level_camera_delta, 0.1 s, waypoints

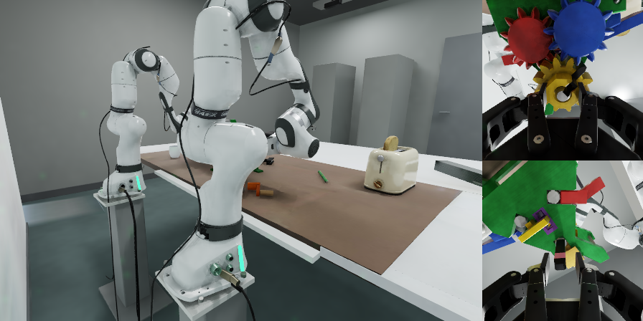R 44 136 1113, -61 -1 79, -65 -56 -51, 36. L -108 137 1314, 61 -1 -79, 78 -19 60, 43. Camera 327, 0 22 98, 100 0 0

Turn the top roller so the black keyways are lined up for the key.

R494500510500499500501 L503498489502502501460
